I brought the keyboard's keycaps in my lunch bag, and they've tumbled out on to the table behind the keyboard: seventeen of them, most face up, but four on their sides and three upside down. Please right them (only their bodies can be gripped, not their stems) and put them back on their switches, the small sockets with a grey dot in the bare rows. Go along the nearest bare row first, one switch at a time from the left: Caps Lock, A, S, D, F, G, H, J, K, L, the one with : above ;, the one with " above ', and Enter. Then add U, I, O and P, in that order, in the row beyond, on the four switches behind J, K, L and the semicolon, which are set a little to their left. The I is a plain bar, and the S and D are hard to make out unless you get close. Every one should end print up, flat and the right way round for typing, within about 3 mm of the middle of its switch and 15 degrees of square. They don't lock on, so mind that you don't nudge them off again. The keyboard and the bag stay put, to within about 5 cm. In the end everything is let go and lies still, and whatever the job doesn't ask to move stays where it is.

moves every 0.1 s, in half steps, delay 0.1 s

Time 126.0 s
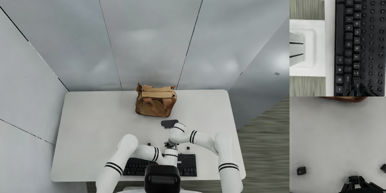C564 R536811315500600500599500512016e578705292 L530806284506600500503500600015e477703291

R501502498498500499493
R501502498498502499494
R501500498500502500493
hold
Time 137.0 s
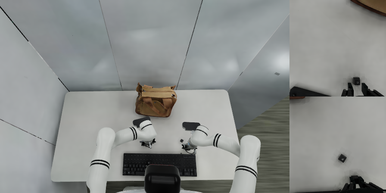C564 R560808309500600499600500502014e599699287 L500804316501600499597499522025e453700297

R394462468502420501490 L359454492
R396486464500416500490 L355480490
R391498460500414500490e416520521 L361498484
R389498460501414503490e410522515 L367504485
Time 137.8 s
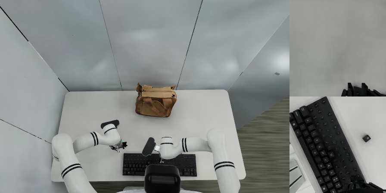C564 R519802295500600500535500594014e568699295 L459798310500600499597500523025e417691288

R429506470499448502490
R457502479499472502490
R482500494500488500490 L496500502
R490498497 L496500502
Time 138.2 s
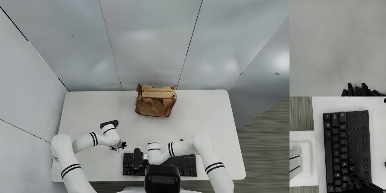C564 R507803290500600500503500600014e555700293 L459798310500600500597500523025e416691288

hold
hold
hold
hold
hold
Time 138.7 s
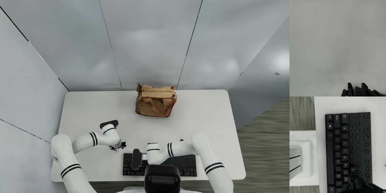C564 R506803290500600500502500600014e555700293 L458798310500600500597500523025e416691288

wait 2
R502506501
R502510501
R503514499
R501514498
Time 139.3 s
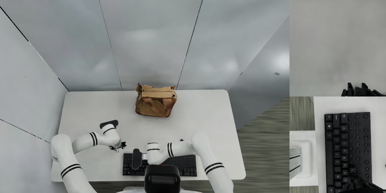C564 R506804290500600500502500600014e555700293 L458798310500600500597500523025e416691288

R500512496
R499510495
R500508496499500502506
R501504498
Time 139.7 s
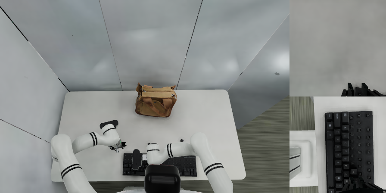C564 R506806290500600500502500600014e554702292 L458798310500600500597500523025e416691288

hold
hold
hold
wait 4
R500500500500500500514
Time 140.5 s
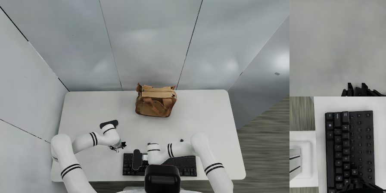C564 R506806289499600500502500600014e555702292 L458798310500600500597500523025e416691288

R500500500500500500505
R500494500
R500488500
R513482510501506498500
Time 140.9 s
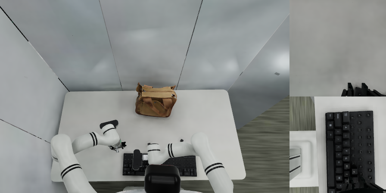C564 R507806289499600500502500600019e556701293 L458798310500600500597500523025e416691288

R524478519500510500500
R559486546500522500507
R589494566500536500507
R609498580501542498505 L512498503
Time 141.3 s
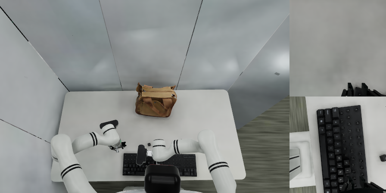C564 R514803295499600499512501599022e563699295 L458798310500600500597500523025e417691288

R611500576501540498500 L525496505
R611500576501540498500 L571494509
R610500578500542500500e581504485 L608494514
R604512575500540500500e567514481 L637504515
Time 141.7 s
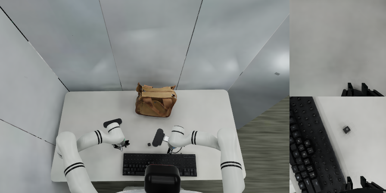C564 R536803311500600500539500592025e581698295 L466797313499600500597500525025e423693291

R605526566500538500500 L637516515
R566526541499526502500 L636540510
R534520525500516500500 L631560509
R505512507499506502500 L593550499
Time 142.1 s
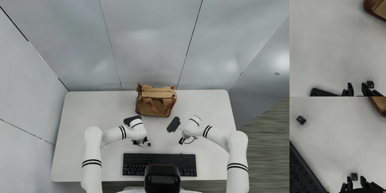C564 R555807323501600500558499581025e589700291 L492802318500600501597500525025e446699297

R496504500 L556530491
R494500499 L521514496
R496500500 L510504494
R496500500 L505500496
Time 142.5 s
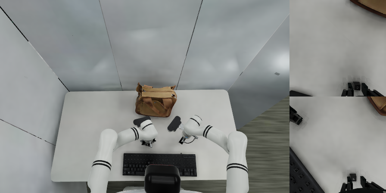C564 R555808323500600500559500581025e589701291 L501808318500600500597500524025e458703296

L505500496
L505500496
L505500496
L502500497
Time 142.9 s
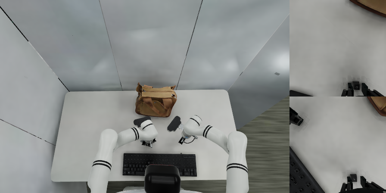C564 R555808323500600500559500580025e589701291 L502808318500600500597500524025e459704296

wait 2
L501504498
L504508498501502503500
L503512499
L503512499
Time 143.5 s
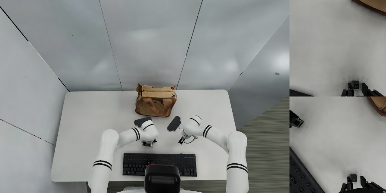C564 R554808323500600500560500580025e589701291 L503809317500600500597500523025e460704296

L499510502
L498508499
L497506501500500500481
L497504501500500500481
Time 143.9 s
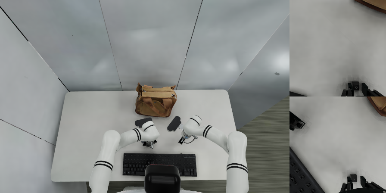C564 R554808323500600500560500580025e589701291 L503810317499600500597501523021e461705295

L499502502500500500488
L500500500500500500493
L500500500500500500493
L500500500500500500493
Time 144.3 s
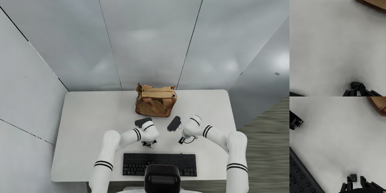C564 R554808323500600500560500580025e589701291 L503811317499600500597501523014e461705295

L502488492500490500490
L505476484500480500490
L508460463502446501490
L514448444502414501490
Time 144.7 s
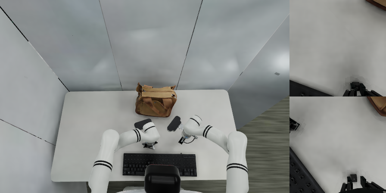C564 R554808323500600500560500580025e589701291 L504807313500600499593501538014e460704296

L521466429500404500490
L520488430502398501490
L521502424502402501490
L524506424500408500490
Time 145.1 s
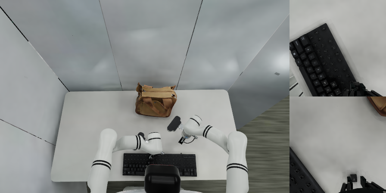C564 R554808323500600500560500580025e589701291 L508802299499600500541500591014e458704296

L514506448500438500490
L508506470500470500490
L502502492500488500490
L502500497
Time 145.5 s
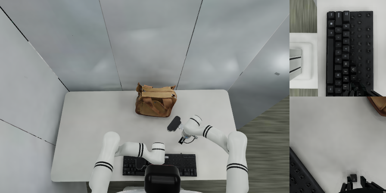C564 R554808323500600500560500580025e589701291 L511803290500600500503500600014e460708294

hold
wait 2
R501504498 L500504500
R501508498 L502508501
R504512498 L503512499
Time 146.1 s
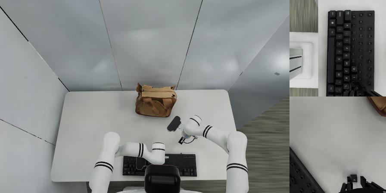C564 R554808323500600500560500580025e589701291 L512803290500600500502500600014e461708293

R504514498 L501514498
R504514498 L499510497
R501512498 L499508497
R503506499500498500481 L498506499500500500505e502492504
